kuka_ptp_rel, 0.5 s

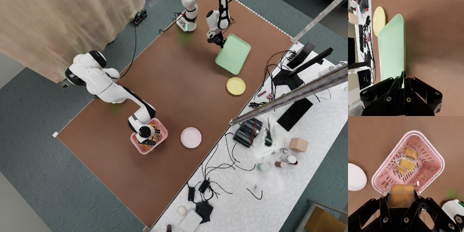R joints -13 1 6 -127 3 121 49, 494 -566 214, -13 6 -99, -83 -55 7, 70. L joints -2 2 -1 -154 140 166 -62, 434 503 97, 57 12 -81, -79 -17 -59, 5. Camera 724 -554 1405, -14 16 -98, 75 66 0

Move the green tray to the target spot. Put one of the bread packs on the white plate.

R: PTP_REL {A1 -0.32, A2 -0.08, A3 0.36, A4 0.02, A5 0.01, A6 -0.06, A7 -0.01}
R: GRIP(29.7)
L: PTP_REL {A1 0.00, A2 0.10, A3 -0.02, A4 0.06, A5 0.07, A6 -0.04, A7 -0.09}
L: GRIP(0.0)
